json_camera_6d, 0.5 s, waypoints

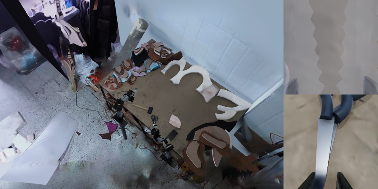R 165 450 2588, -8 -35 93, 99 -10 5, 22. L -153 63 2766, 14 16 98, 92 35 -19, 67. Camera 2525, 0 -45 -89
{"right": {"position": [0.165, 0.450, 2.588], "rotation": [-0.075, -0.931, -0.358, 0.994, -0.099, 0.048], "gripper": 0.022}, "left": {"position": [-0.153, 0.063, 2.766], "rotation": [0.375, -0.922, 0.096, 0.916, 0.353, -0.190], "gripper": 0.067}}

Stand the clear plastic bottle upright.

{"right": {"position": [0.166, 0.457, 2.592], "rotation": [-0.086, -0.936, -0.341, 0.993, -0.109, 0.049], "gripper": 0.045}, "left": {"position": [-0.154, 0.065, 2.766], "rotation": [0.378, -0.920, 0.103, 0.916, 0.355, -0.188], "gripper": 0.098}}
